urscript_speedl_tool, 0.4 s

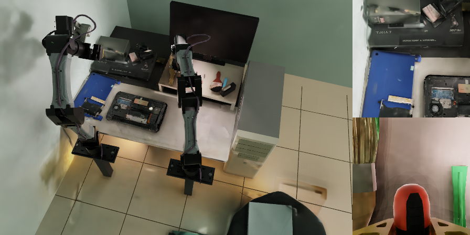R 32 1173 967, 4 94 33, 99 1 -16, 22. L -365 909 854, 16 78 60, 97 -2 -23, 94. Camera 1284, 0 86 51, 100 0 0

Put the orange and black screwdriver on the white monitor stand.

speedl(in_tool([-0.001, -0.001, 0.011, 0.00, 0.00, -0.01]), a=5) # right
rq_move(255) # right
speedl(in_tool([0.000, 0.000, 0.000, 0.00, 0.00, 0.00]), a=5) # left
rq_move(0) # left
